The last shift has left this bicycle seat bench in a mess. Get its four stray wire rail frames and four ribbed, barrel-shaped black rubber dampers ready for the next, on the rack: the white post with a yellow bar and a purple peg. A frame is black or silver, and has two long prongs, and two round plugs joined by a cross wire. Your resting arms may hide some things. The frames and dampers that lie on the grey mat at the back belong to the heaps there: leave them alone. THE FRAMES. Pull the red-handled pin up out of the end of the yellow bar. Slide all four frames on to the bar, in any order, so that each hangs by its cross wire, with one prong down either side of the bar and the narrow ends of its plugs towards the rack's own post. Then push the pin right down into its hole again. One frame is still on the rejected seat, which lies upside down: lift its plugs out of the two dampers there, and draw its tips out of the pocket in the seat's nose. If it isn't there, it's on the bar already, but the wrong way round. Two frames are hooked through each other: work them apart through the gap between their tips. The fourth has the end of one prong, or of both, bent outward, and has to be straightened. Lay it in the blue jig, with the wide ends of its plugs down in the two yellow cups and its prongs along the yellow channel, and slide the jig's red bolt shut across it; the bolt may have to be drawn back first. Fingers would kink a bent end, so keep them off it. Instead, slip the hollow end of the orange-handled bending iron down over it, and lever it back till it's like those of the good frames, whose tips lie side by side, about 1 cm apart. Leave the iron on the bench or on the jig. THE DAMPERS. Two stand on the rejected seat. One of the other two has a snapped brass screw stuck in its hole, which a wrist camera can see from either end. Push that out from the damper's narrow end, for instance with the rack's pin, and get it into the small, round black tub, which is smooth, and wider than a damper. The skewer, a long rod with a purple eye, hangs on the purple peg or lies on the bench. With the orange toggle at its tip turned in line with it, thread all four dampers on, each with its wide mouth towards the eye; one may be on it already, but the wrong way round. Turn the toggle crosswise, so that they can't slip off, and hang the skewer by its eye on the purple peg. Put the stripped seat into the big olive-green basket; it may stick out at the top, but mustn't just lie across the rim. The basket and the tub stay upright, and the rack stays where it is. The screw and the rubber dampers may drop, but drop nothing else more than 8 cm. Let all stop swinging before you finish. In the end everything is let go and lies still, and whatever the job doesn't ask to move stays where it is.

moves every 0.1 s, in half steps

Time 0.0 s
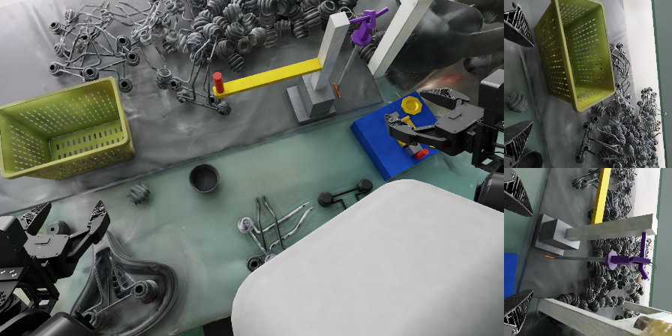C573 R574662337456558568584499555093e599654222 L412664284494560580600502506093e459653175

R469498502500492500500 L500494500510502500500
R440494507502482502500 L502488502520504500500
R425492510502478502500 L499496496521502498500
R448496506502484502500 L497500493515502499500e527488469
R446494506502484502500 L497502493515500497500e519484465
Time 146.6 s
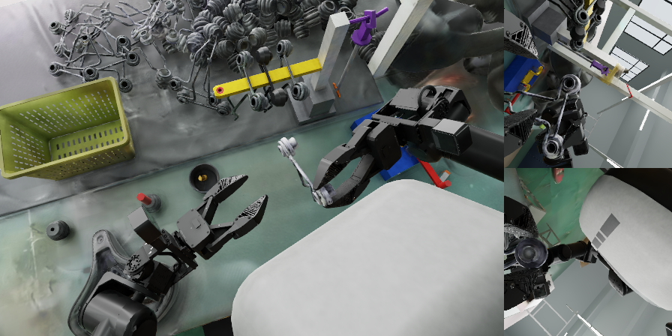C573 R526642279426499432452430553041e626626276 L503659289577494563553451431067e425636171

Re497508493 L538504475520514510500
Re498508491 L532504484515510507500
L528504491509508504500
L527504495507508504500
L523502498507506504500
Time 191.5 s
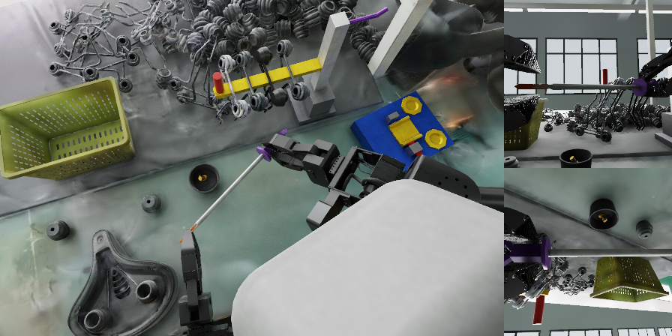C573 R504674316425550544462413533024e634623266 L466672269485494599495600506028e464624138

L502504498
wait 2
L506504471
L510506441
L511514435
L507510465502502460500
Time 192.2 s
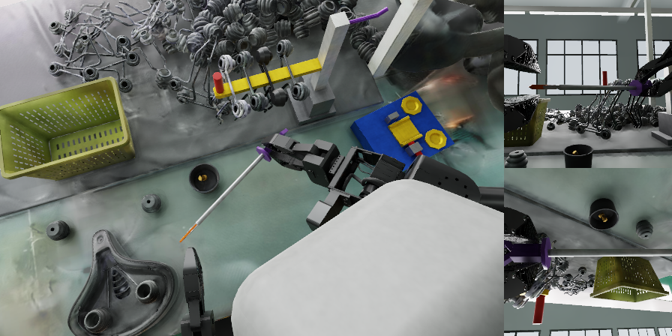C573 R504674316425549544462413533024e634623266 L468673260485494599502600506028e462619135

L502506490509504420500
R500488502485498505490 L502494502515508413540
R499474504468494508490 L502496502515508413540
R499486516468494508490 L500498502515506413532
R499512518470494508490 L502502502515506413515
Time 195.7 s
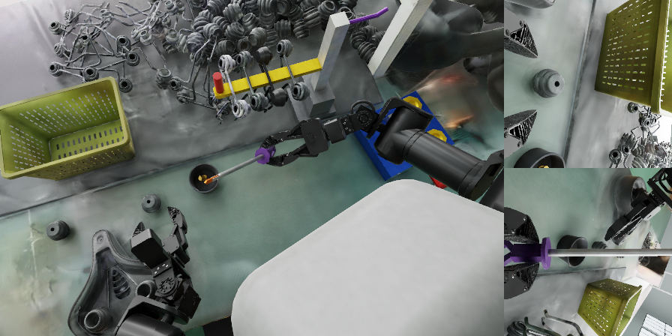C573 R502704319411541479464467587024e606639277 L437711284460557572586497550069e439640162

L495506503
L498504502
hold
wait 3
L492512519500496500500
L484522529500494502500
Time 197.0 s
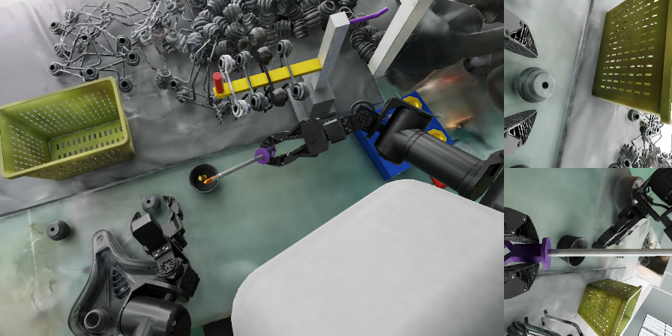C573 R502704319411541479464467587024e606639277 L432717292455556570584499554069e443646169

L496508509
L498508508
L498508508
L498508508
L498508508
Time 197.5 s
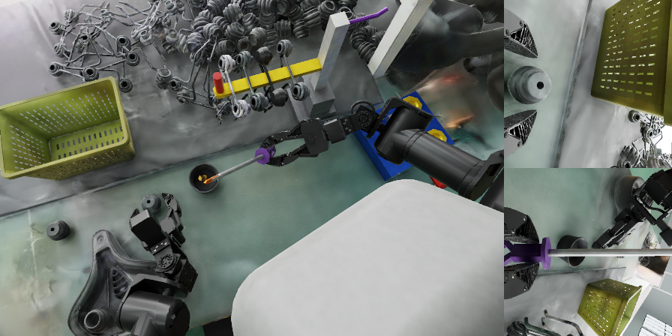C573 R502704319411541479464467587024e606639277 L430719294455555570584500554069e443647171

L501506504
L504504501
L504502499
L504502499
L504502499
L504502499
L504502499
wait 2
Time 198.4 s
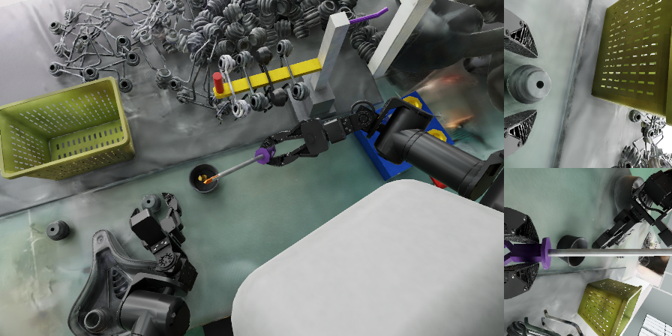C573 R502704319411541479464467587024e606639277 L431719294455555570584500554069e443648172

hold
hold
L500500500500500500460
L500500500500500500460
L500500500500500500460
L500500500500500500460
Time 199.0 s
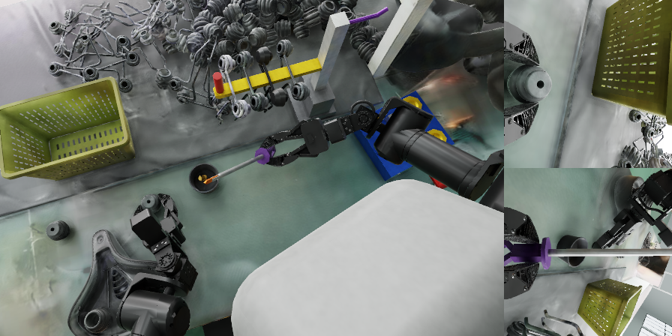C573 R502704319411541479464467587024e606639277 L431719294455556570584500554049e443648172

L500500500500500500460
L500500500500500500460
L500480500
L500460500
L502434500500504500490
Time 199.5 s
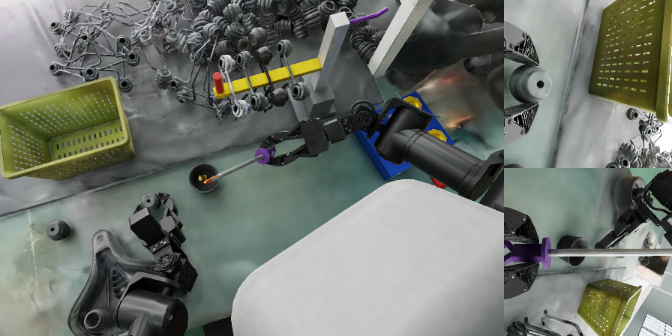C573 R502704319411541479464467587024e606639277 L432715294456557570585500553049e440646170

L508420500498510500490
L518398500494520499490
L527384499493526496490
L528372501498528498490e451454482
L531376500503526496490e463458481
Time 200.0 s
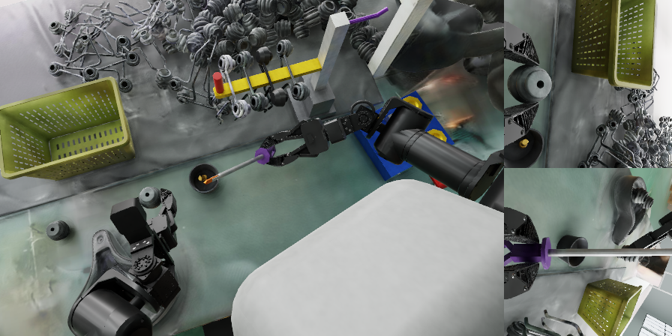C573 R502704319411541479464467587024e606639277 L440690292474563574594498535049e428635166

L535380497512522492490
L535380499520520494490
L544390492526518491490
L549392491531516488490
L550406485529516487490
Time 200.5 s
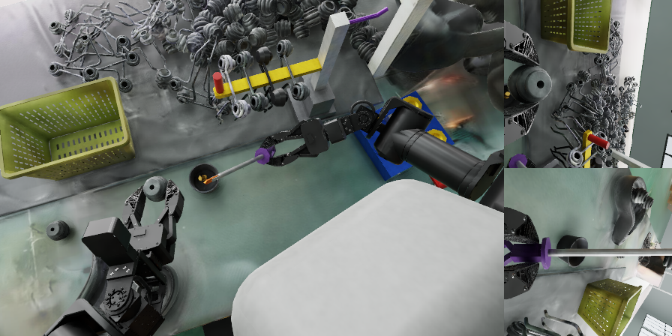C573 R502704319411541479464467587024e606639277 L453660291495546589597482515049e424623156

L549410487529518487490
L550426485529516485490
L547436487531516486490e540476453
L541464488525514487490
L529486489518510489490
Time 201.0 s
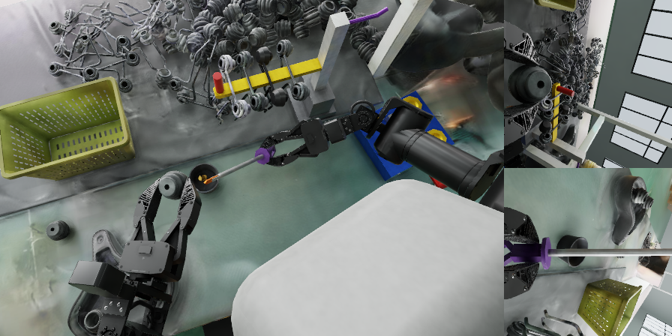C573 R502704319411541479464467587024e606639277 L466643289514520597595470492049e431616145

L524494492514508491490
L515496495509504494490
L513500496509504494490
L515498499511506494490
L510502500509504496490e499506506
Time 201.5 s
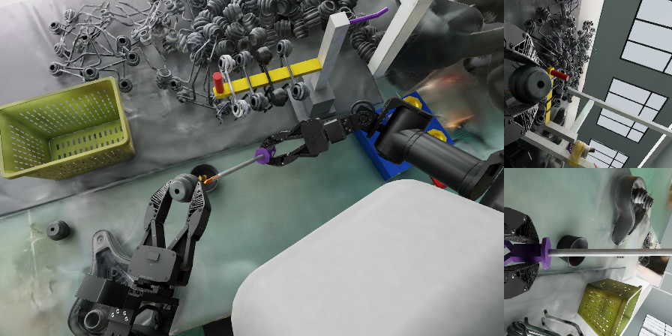C573 R502704319411541479464467587024e606639277 L470642288521509597592465484049e434617143

L508498500509504498490e497506506
L513498498509506498490
L511498498507504495490
L508500500507504495490
L504498501
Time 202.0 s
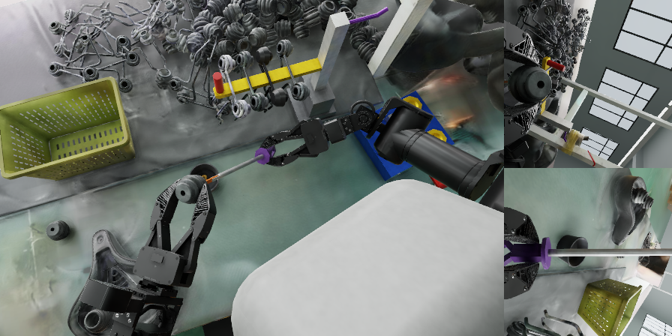C573 R502704319411541479464467587024e606639277 L473642287525502597590463477049e435619144

hold
hold
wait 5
L504512503500500498490
L507522507501502494490
L510528510
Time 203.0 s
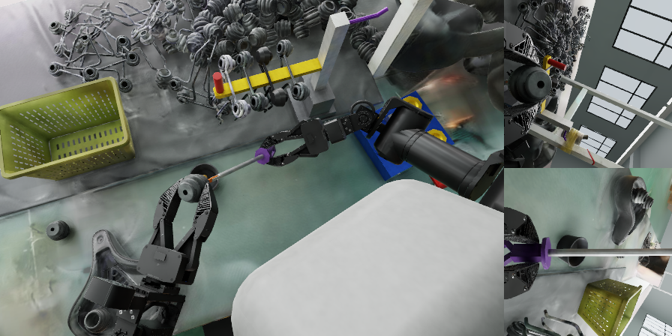C573 R502704319411541479464467587024e606639277 L474644288526500597589461476049e436621145

L510522510
L511518508
L509516508
L507514507
L505510505
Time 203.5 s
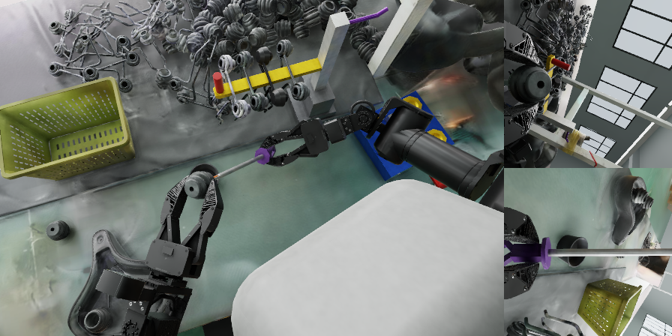C573 R502704319411541479464467587024e606639277 L476647291526500597589461476049e438626147

L506510503
L506510503
L505512505
L507512505
L506508503
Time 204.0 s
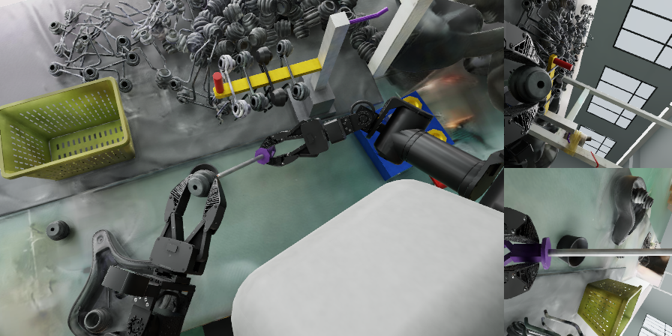C573 R502704319411541479464467587024e606639277 L477649292526500597589461476049e439628148

L502504500
hold
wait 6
L502506502
L504510503
L504506503
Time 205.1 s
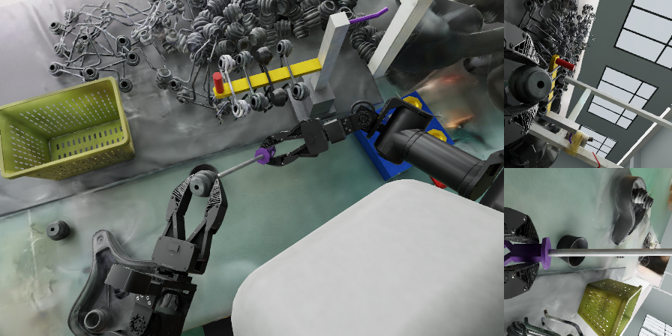C573 R502704319411541479464467587024e606639277 L478651292526500597589461476049e440629149

L506504503
L507504505
L507508505
L503506505
L505506505
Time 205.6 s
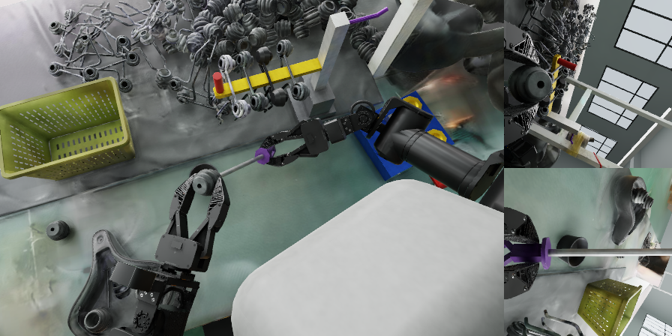C573 R502704319411541479464467587024e606639277 L479652293526500597589461476049e441631150

L507506505
L507508505
L506506503
L505504505
L507506505
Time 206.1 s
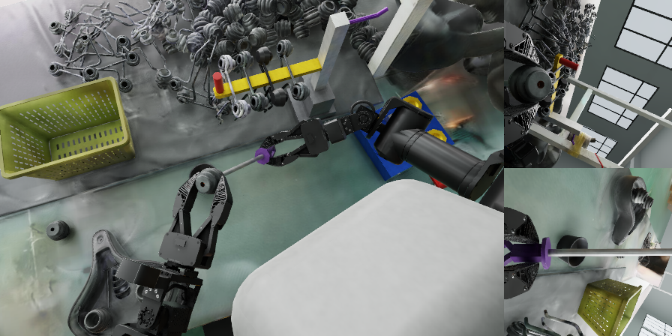C573 R502704319411541479464467587024e606639277 L480654294526500597589461476049e442632151

L507508505
L506506503
L505504505
L505506505
L507508505
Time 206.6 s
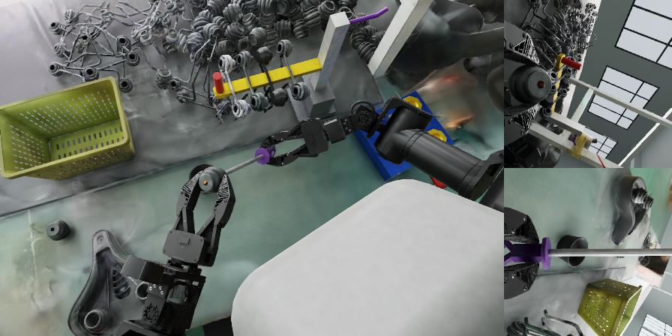C573 R502704319411541479464467587024e606639277 L481656295526500597589461476049e443634152

L505504505
L505504505
L507506505
L507508505
L505504505
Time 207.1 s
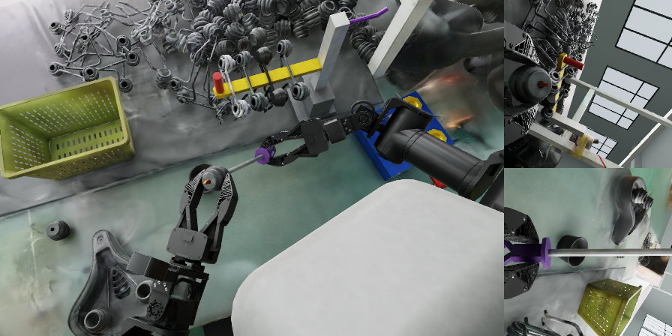C573 R502704319411541479464467587024e606639277 L482658297526500597589461476049e444636153

L505506505
L507506505
L507508505
L506504503
L506504503
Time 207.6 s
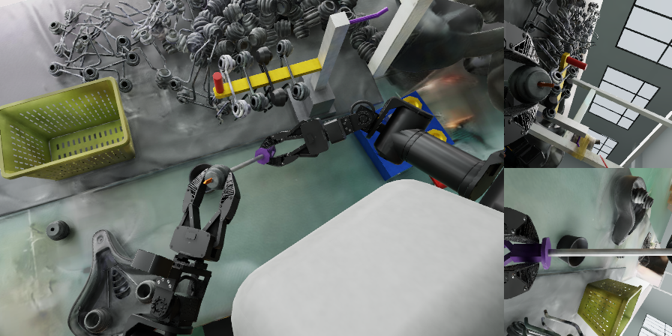C573 R502704319411541479464467587024e606639277 L483660298526500597589461476049e446638154

L507506505
L507508507
L505504505
L506504503
L507506505
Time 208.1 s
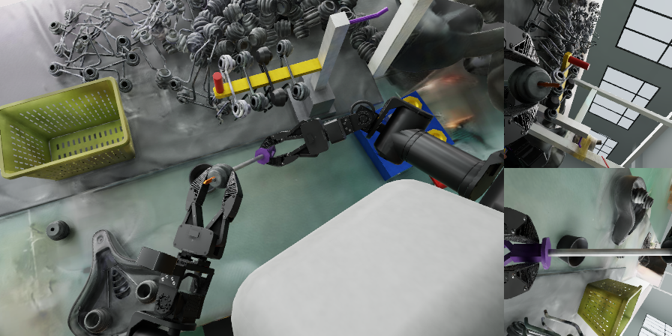C573 R502704319411541479464467587024e606639277 L484662299526500597589461476049e447639155

L507506505
L505504505
L504502503e512504500
Le511502498
hold
